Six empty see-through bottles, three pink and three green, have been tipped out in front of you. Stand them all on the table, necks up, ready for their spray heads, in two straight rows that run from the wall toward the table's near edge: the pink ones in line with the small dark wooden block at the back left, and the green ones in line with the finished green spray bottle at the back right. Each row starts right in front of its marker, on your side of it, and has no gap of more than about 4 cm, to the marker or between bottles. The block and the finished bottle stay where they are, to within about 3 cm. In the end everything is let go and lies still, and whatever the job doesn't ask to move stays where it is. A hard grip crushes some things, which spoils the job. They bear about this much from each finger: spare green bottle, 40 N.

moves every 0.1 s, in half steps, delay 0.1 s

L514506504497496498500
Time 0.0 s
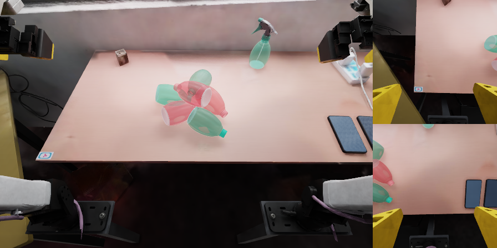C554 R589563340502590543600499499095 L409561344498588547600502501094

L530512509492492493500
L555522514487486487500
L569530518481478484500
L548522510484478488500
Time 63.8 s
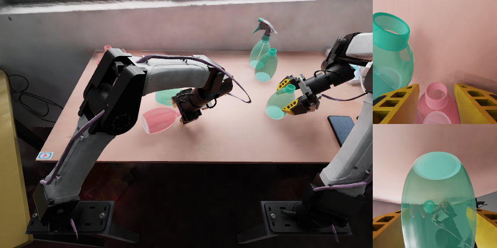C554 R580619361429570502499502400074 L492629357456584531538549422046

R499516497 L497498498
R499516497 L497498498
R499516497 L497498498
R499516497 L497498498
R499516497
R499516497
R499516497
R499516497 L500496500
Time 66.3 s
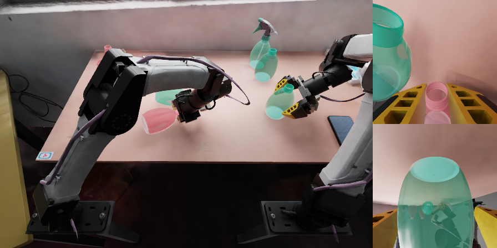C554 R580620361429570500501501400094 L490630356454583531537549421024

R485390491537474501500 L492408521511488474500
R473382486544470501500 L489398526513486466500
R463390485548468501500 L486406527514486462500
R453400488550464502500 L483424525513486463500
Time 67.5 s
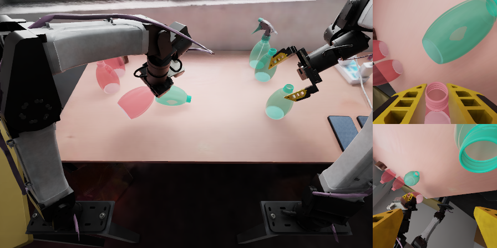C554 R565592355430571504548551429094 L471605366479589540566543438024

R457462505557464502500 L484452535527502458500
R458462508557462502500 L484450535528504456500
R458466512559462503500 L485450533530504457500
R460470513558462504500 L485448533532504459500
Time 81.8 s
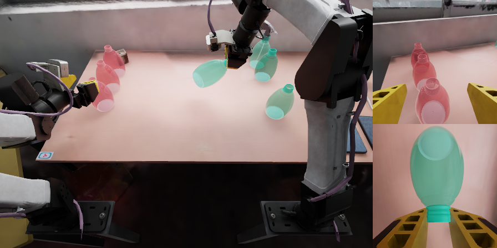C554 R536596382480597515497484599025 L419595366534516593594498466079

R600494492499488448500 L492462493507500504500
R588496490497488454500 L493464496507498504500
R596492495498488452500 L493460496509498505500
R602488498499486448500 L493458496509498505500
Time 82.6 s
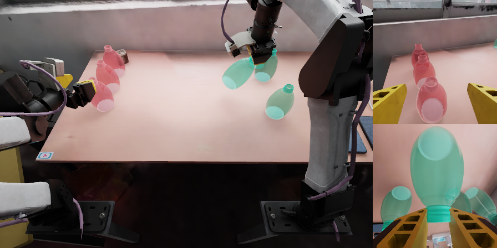C554 R558593384514597518482484597025 L419592363533518593594497466079

R594486498497488451500 L490446497513500505500
R592482502499486451500 L492446498511500504500
R582482500499488455500 L489444498513500505500
R577480500501488456500 L491444499513500505500
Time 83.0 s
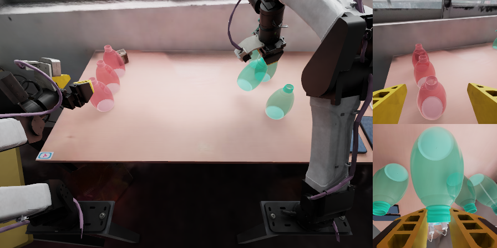C554 R569595385531593518475490596025 L418591361534518592594497466079

R569470502503490460500 L491446499513500505500
R566470500504490463500 L491448499513500505500
R558466500504492465500 L491448499513500505500
R547464496505494473500 L493450503513500505500
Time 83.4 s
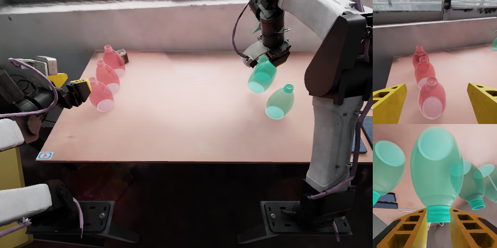C554 R577597386544588519470494595025 L417589360534517593594497466079

R540464496504494474500 L493452503513500505500
R536468494503494476500 L493452503513500505500
R537474492503496476500 L493450503513500505500
R537476492502496478500 L493448503513500505500
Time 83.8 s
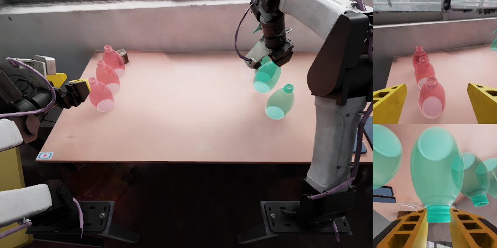C554 R580597387548585521468495595025 L417588360534517592594496466079

R536476494502496478500 L491448504513500505500
R534472495502496478500 L491450504513500505500
R530468492502498480500 L492454505513500505500
R527464490503498483500 L495454504513500505500
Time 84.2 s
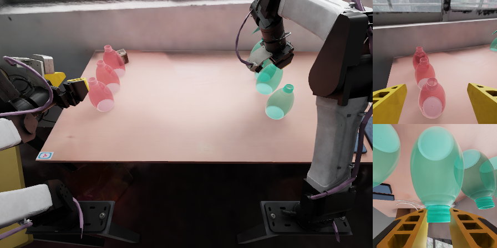C554 R582599388552583521467497594025 L417587360535517592594496466079

R523462488502498485500 L495454504515498507500
R522464487501498487500 L495454504515498507500
R522464487501500487500 L494456506513498505500
R522464487501500487500 L494456506513498505500
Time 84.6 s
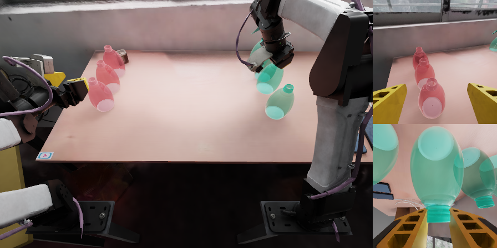C554 R582599388552582522466496594025 L417587360535517592594496465079

R522464487501500487500 L494456506513498505500
R522464487501500487500 L494458506513498505500
R522464487501500487500 L494458506513498505500
R520468486500498488500 L494458506513498505500
R514476488498498492500 L494458506513498505500
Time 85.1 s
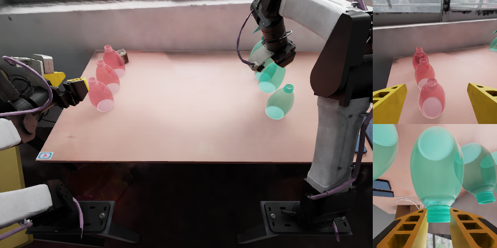C554 R583596388555580523467496594025 L417587360535517592594496465079

R508490491496498495500 L494456506513498505500
R504502493495500497500 L494460506513498505500
R502506497 L495468504511498504500
R501506498 L496480502507498504500
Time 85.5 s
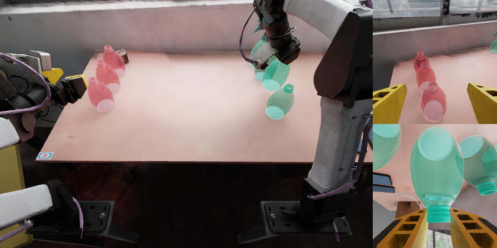C554 R585594387556579523466496594025 L417584360535514593594499465079

R501506498 L496482502505498503500
R501506498 L495482501505498503500
R500506500 L496482502505498503500
R500506500 L495484504
R500506500 L495484504
R500506500 L495484504
R500506500 L495484504
R500506500 L496484502
R500506500 L495484504
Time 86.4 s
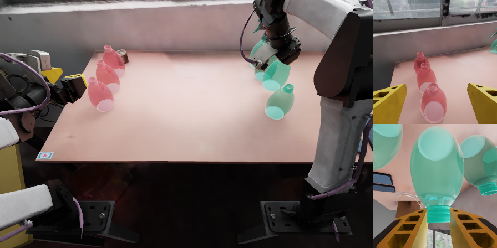C554 R585594386557579523466497594025 L417583360535514593594499465079

R499506502 L496486502
R499506502 L495490501
R499506502 L495490501
R499506502 L496490502
R498524503 L496490502
R498538503 L495490501
R497550505 L495490501
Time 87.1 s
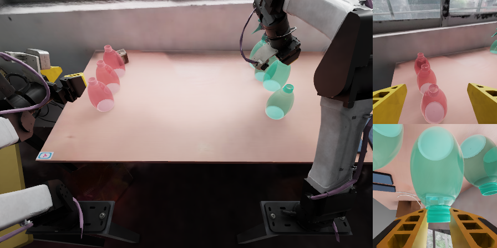C554 R585594386557579523466497594025 L417583360535514593594500465079

R497540505 L495490501
R496532507 L496490502
R496530507 L496490502
R496532502 L497492501
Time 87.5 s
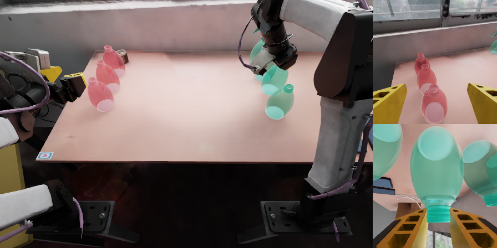C554 R585599386557579522466499594025 L417583360535513593594500465079

R496530502 L497494501
R497526505 L497494501
R498524503 L497494501
R498524503 L497494501
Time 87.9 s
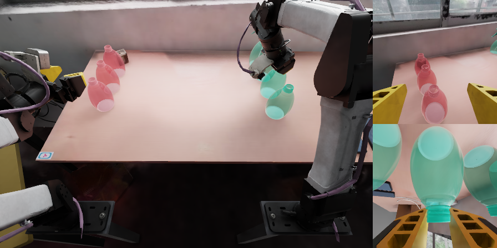C554 R585603386557579522466499594025 L417582360535513593594500465079

R496518502 L497494501
R496512502 L497494501
R497512501 L497494501
R497512501 L497494501
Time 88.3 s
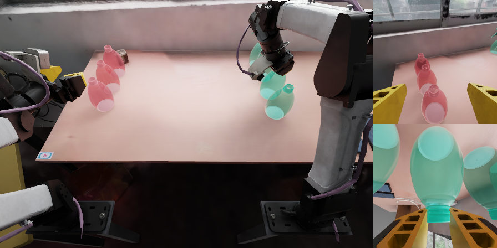C554 R585604386558579522466499594025 L417582360535513593594500465079

R497512501 L497496501
R497512498 L497496501
R497512498
R497512498
R497512498
R497512498
R498512499
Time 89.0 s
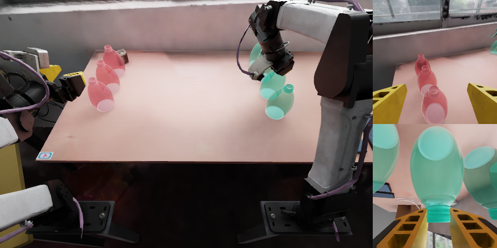C554 R585604386558579522466498594025 L417582360534513593594500465079

R498512499
R497512498
R497512498
R497512498499500502536
R498512499499500502536
R498510499499500502522
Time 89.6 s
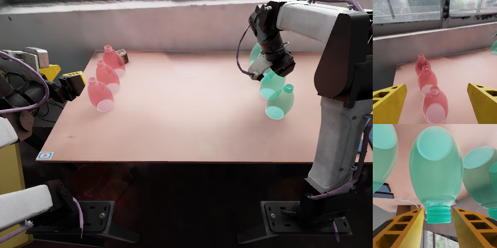C554 R585605386558578523466498594048 L417581360534513593594501465079

R497506498
R497506498
R497506498
R487472495
R477438491
R471404490503502502500
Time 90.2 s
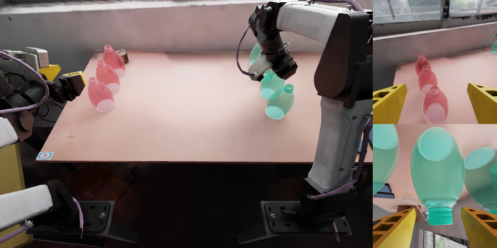C554 R585604386558579522466499594060 L417581360534513593594501465079

R465388488
R467394478502500501500
R473402472501500498500
R483448474495500497500
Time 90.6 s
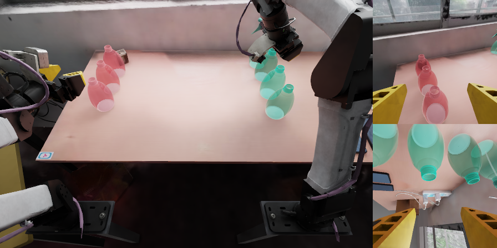C554 R579582386556577530466489593060 L417581360534513593594501465079

R492484479490502497500
R498514487488502497500
R499518495490502497500
R497514501
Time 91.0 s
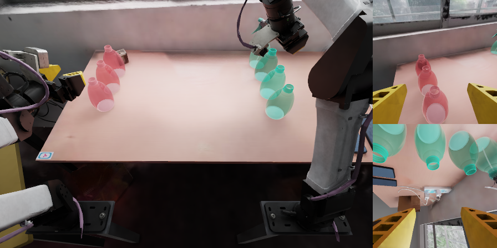C554 R579578384556578528466491594060 L417581360534513593594501465079

R496510502
R495510504
R495510504
R495510504
R494510506
R494510506
R494510506
R494510506
R494510506
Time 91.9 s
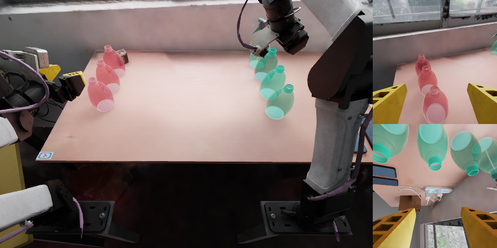C554 R579579383557578527466492594060 L417581360534513593594501465079

R495510504
R495506504
R495506504
R495506504
R495506504
R495506504
R495506504
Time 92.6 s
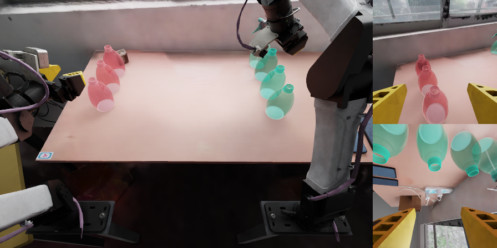C554 R579579383557578527466493594060 L417582360534513593594501465079

R496506502
hold
hold
hold
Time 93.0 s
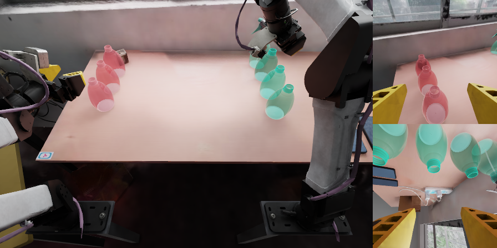C554 R578580384557578526466493594060 L417582360534513593594501465079

hold
hold
hold
hold
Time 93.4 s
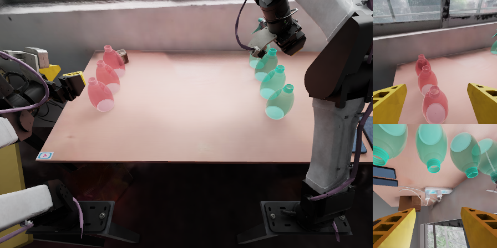C554 R578580384557578526466493594060 L417582360534513593594501465079

hold
hold
hold
hold
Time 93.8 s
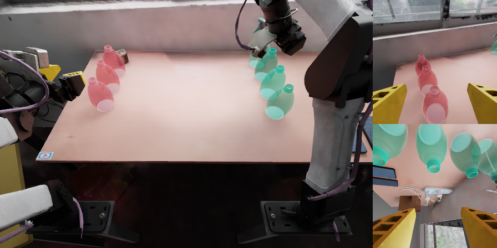C554 R578580384557578526466493594060 L417582360534513593594501465079

hold
hold
hold
hold
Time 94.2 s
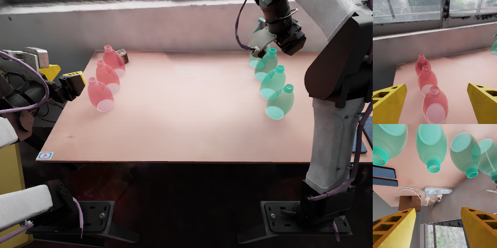C554 R578580384557578526466493594060 L417582360534513593594501465079

done
